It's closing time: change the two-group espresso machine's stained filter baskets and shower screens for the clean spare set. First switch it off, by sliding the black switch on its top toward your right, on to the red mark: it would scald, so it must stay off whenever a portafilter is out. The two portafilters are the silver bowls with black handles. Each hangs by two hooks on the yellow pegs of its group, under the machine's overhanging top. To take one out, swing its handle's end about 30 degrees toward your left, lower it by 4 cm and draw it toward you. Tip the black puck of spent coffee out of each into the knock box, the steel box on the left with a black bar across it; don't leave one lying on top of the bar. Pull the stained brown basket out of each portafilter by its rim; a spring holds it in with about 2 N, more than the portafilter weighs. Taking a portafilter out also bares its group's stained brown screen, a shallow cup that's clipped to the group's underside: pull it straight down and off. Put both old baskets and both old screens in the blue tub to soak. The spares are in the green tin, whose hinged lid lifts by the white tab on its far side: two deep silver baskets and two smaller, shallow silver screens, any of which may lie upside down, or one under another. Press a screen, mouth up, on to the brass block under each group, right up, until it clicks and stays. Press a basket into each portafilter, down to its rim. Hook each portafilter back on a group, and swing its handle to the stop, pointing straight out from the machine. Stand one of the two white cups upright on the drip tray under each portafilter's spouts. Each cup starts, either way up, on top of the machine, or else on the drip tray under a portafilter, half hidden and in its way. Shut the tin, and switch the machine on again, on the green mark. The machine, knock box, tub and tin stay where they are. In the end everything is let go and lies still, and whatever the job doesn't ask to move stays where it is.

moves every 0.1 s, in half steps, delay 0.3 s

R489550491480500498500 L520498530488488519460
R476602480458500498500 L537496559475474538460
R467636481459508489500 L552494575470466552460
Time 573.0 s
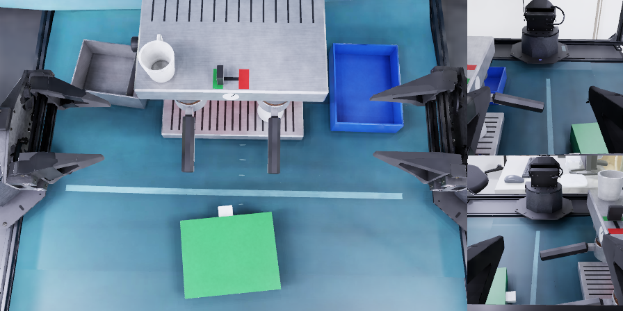C575 R543620296400499503503498600068 L459623295600501499499497400068

R467648489472516478500 L552496573467464555465
R465648509491520465500 L551502562473464556477
R464644525504520458500 L551504560477462554494
R465644535508520454500 L549504558482458553500
R459634537508518456500 L547506556484454551500
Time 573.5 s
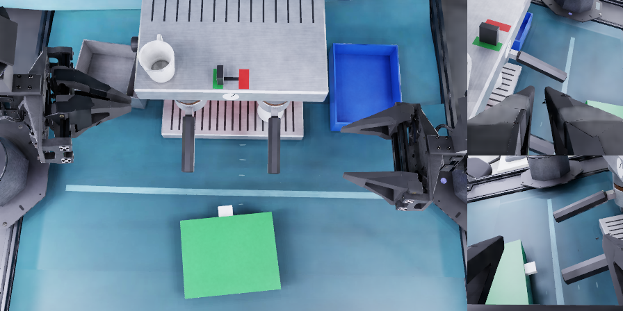C575 R537647294401512509511519598068 L468626307591539515525477406000

R455632534509518461500 L546508550488450547500
R455630536509518465500 L546506544492448546500
R463592553517530485500 L545512534500446542500
R470556572528544502500 L544514528507446541500
R482512577537550517500 L549520518510458527500
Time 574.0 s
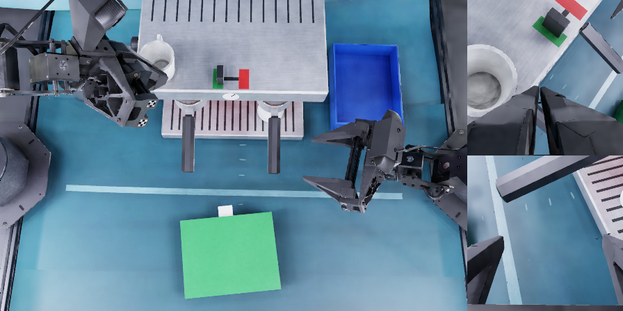C575 R530677301412542523528506596068 L477631318562572532563480425000

R490482569540550525500 L551526512509472515500
R497468564544550528500 L558512507508488505500
R497466562544550526500 L562498501506496499500
R499472538529532518500 L564484499504500494500
R501480516513516509500 L564482499504502494500
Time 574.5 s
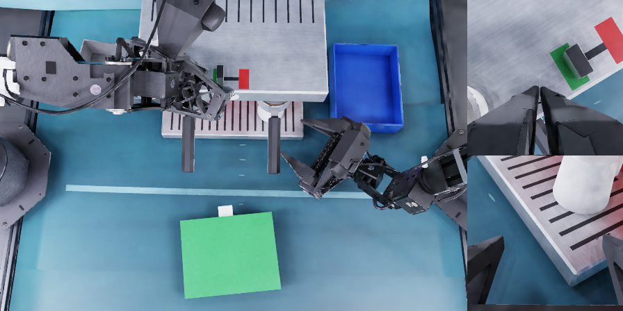C575 R525687318427527562561485578068 L489642323526584548587501451000

R500484504504504504500 L544480498
R498486500 L522480496
R498486500 L508480497
R498488500 L506482497
R498488500 L506480497
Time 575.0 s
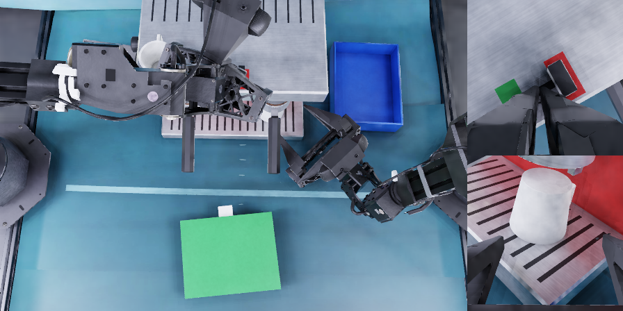C575 R526685323435514575572480566068 L499643324526583549588501452000

R498490498 L506480497
R500490500 L506480497
R500496498 L508482497
L506480497
L508482497
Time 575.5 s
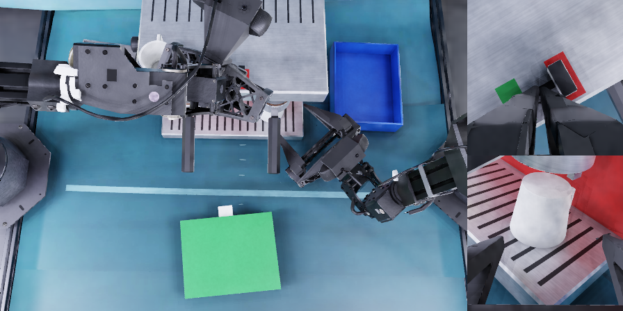C575 R525684323435513575572480566068 L499643324526583550588502452000

L508482497
L506480497
L508480497502504494500
L506480497
R481504516 L488460477502498494540
R463506537 L470442455503494492540
R447510554 L478444454503498490536
R445516560 L489458463503504492517
R461514537 L493470493502502494505
R480510518 L491472507502500494500
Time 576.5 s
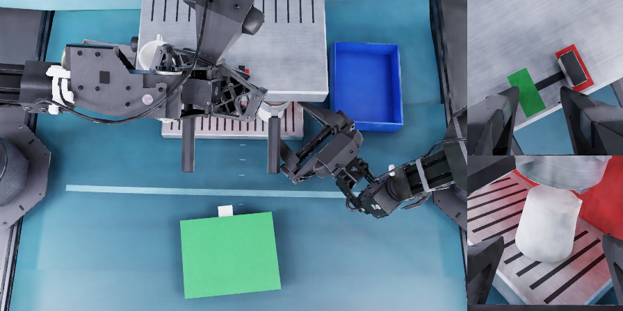C575 R520683327434512574572481567068 L496640319525583550589501455040

R492510505 L491472507502500494500
R494508503 L491472507502500494500
R496508504 L494480505
R498508504 L496488504
R498506504500502500460 L498494504
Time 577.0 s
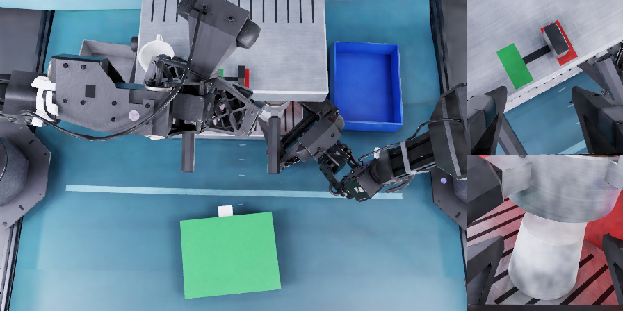C575 R516684331435513575572481567068 L496638317527582550588500453045

R498504504500502500460
R502502504500502500460
R500500502500500500460
R502502500500500500460
R502502500500500500460
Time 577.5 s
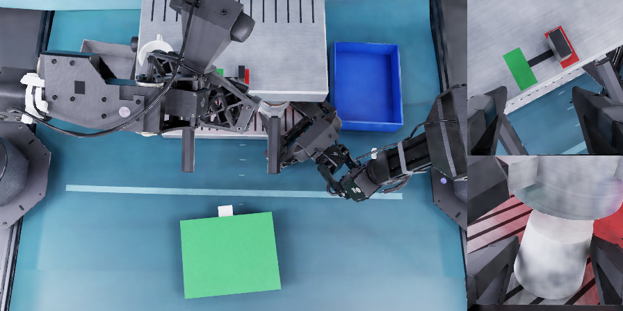C575 R515685331435513575572481567047 L495635318528582551588499453045

R522496476
R542492453
R559490425
R568490409
R564454407498488506490
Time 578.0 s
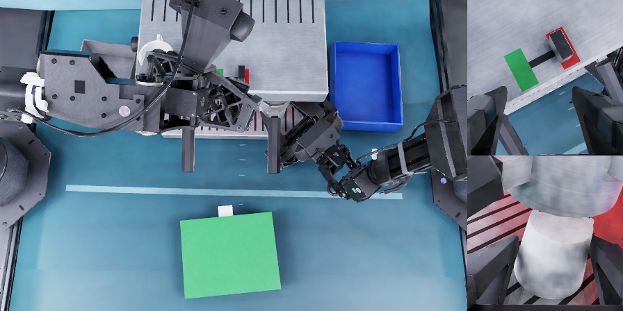C575 R518685330436513576573480565047 L495635318528582551589499454045

R556416410495480510490
R545382415491472517490
R543372419488466519490
R539370419484462525490
R539370419482462529490
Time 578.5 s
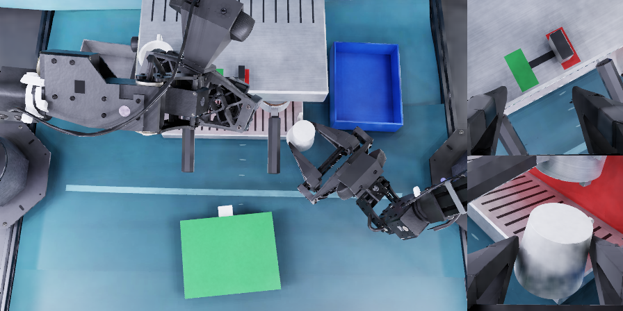C575 R529676312430512570568484571047 L495635318528582551589499453045

R531368422480462528490
R522366426478464526490
R496364448489474515490
R473360466498484506490
R455408532511508491490
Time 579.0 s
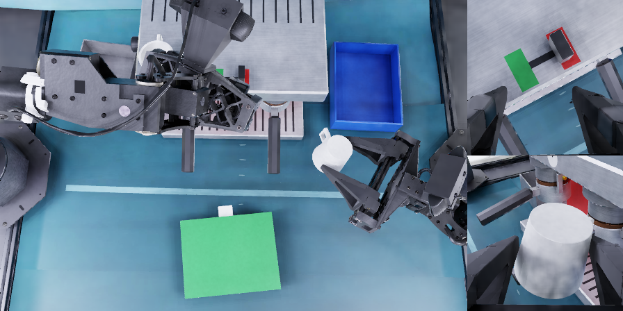C575 R536643294411502545546508589047 L495635318528582551588499453045

R452458592518530481490
R455502635520544474490 L486508457502490494500
R456522643519546469490 L471516417505482490500
R461534625514538473490 L460544404513472493500
R467538610510530477490 L455568420520466496500
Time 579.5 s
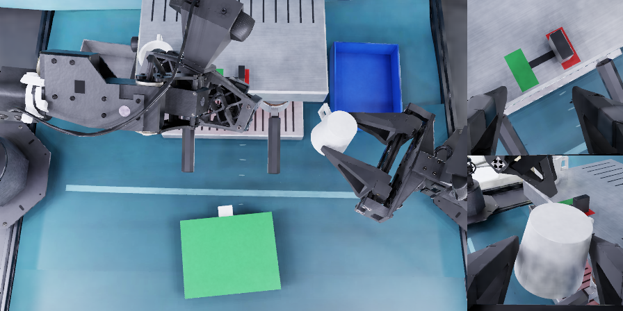C575 R529627304416505554554496584047 L494636318527581552590498457045

R476540570507516487490 L453594468530458501500
R484540543504506494490 L452612498536456505500
R487526513 L453614510542458506500
R492514501 L453616514546462504500
R494506496 L467576505534478505500
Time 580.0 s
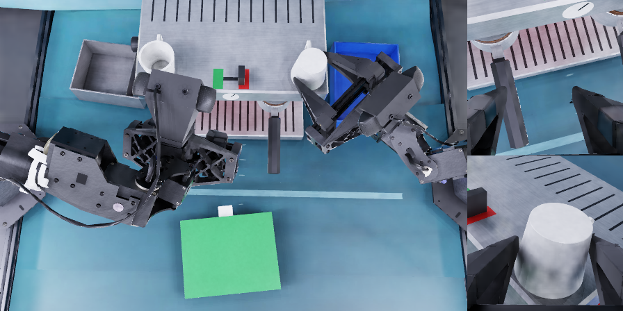C575 R525636326432513572569481570047 L486648305516573566598496480045

R496506496 L482536498518492505500
R496504496 L494510498508500503500
R496504496 L494506498
R498504498 L496506496
L497506494
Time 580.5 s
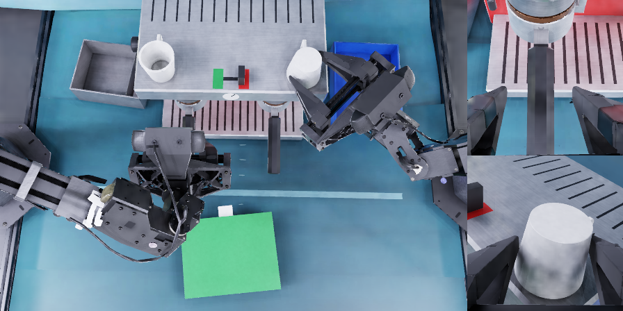C575 R524638327431512572569481570047 L479664307500557582600499501045

L496504496
L498504498
hold
hold
hold
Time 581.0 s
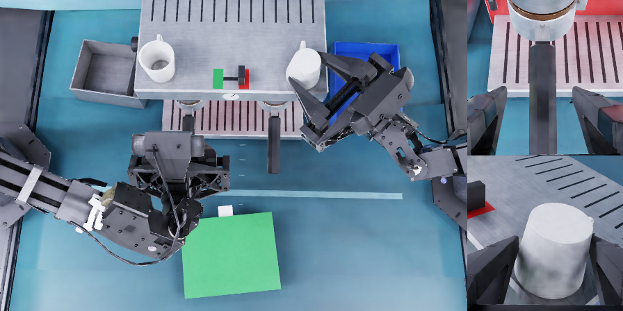C575 R524638327431512571569481570047 L479665307500556583600499500045

hold
R500502498500500500522 L500512520
R500500500500500500522 L503522538
R500500500500500500519 L503530554
L502532566498498502500
R518494481 L502522546
R537488461 L502510524
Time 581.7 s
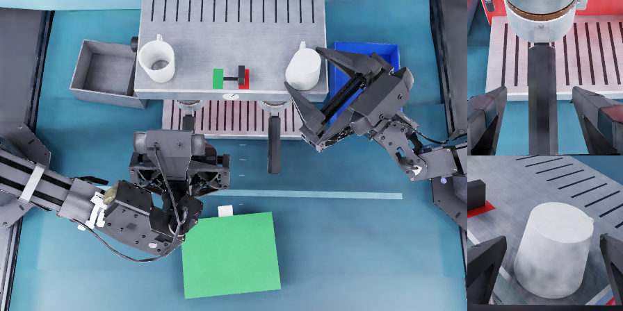C575 R524638327431512571569480570067 L479668311501556583600500499045

R531486462 L501504508
R531484464
R533486471
R533486467
R522490474
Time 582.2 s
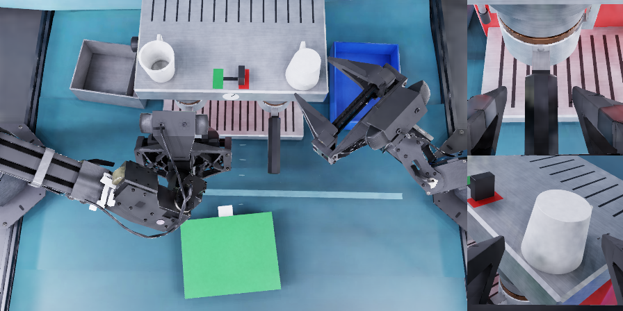C575 R529637321431513571569481570067 L479670316500556583600500500045

R513492487
R506496497
L500500502500498500460
R500498498 L500498502500498498460
L502498500500500500469
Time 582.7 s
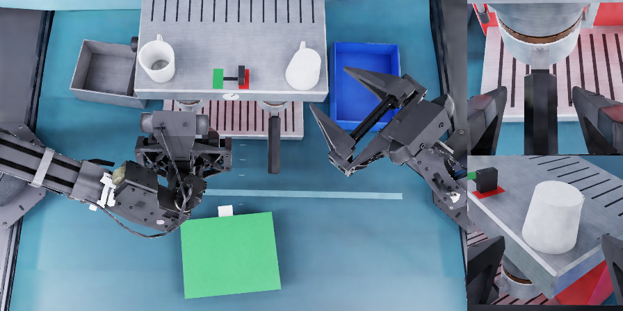C575 R533635317431512571569481570067 L479670316500557582600500499045

R500498498 L500498500500500498481
R500496498 L500498500500500500481
L500498500500500500481
L496496500500512498490
L490498501500524500490
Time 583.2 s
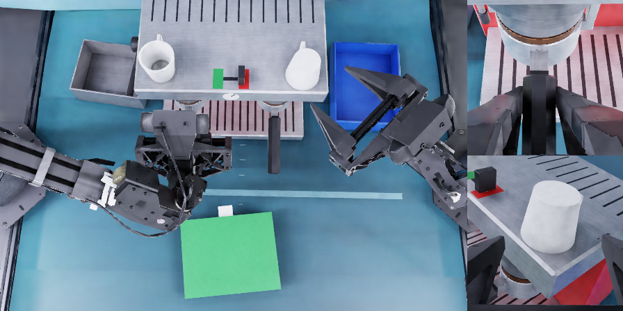C575 R533635317431512571569481570067 L479671316500557582600500500020

L486498501500534500490
L486496501500538498490
L490496499500526500490
L490496499500524500490
L488496499500528500490
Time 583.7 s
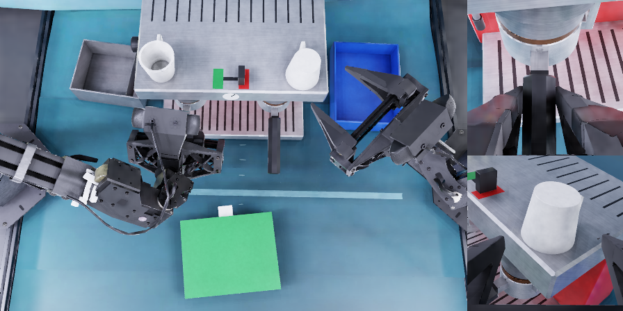C575 R533635317431512571569481570067 L477671317514557581599500484020

L490496499500524498490
L492496499502526498490
L490496501502530500490
L492496499500524500490
L496496500500512500490
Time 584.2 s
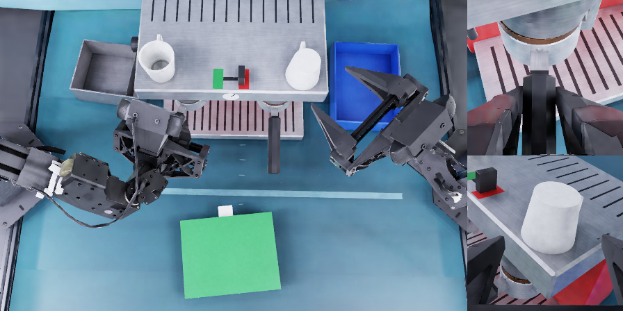C575 R533635317431512571569481570067 L475671317527557578594500467020

hold
L502496500
hold
L502498500
L504500500
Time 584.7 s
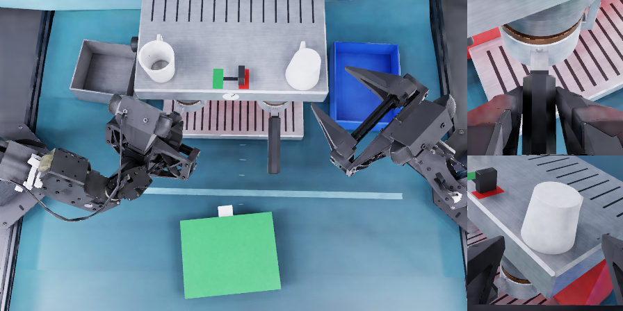C575 R533635317431512571569481570067 L474670317535557574591500458020

hold
hold
L500508502
L500514502
L498520502
L498526502
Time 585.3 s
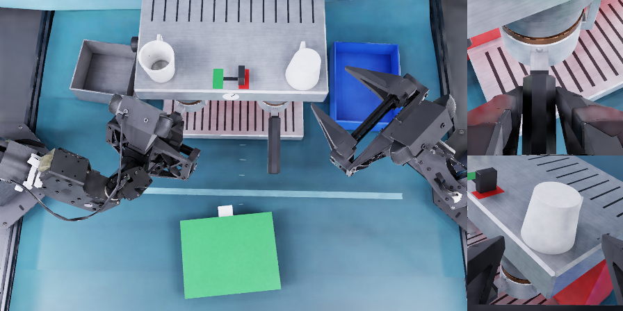C575 R533635317431512571569481570067 L474670317535557574590500457020

R487510467501476494479 L498526500
R477524438503454486479 L498526500
R467534411506438480488 L498520500
R466538403508434479500 L498514500
R466542409510436473500 L498524500
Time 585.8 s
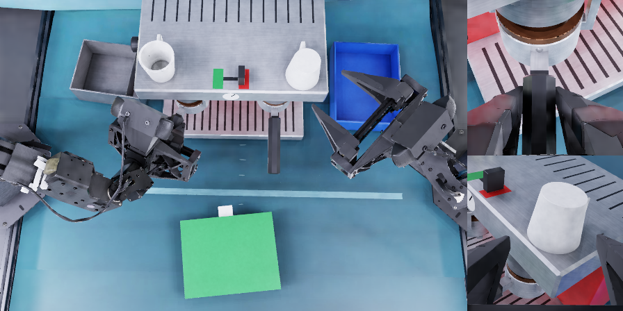C575 R531636312423514563560479577048 L474674317536557574590499457020

R463546417511438469500 L498538500
R461552439513442465500 L498532500
R457554460515448461500 L498518502
R452552476520452457500 L484508475
R451550482520454456500 L472506449
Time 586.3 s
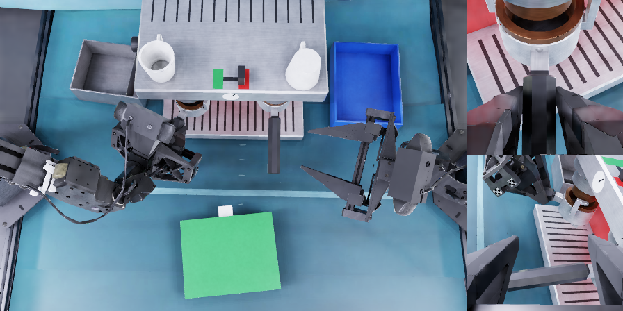C575 R524644294407527525515466593047 L474678317536557574590499457020

R453550486518452455500 L456500424500506504490
R455546486516452457500 L449494413500512504490
R455544486513448459500 L421482439501522506490
R455542486505448462500 L397474465503528508490
R457538486503450464500 L388472521502514504490
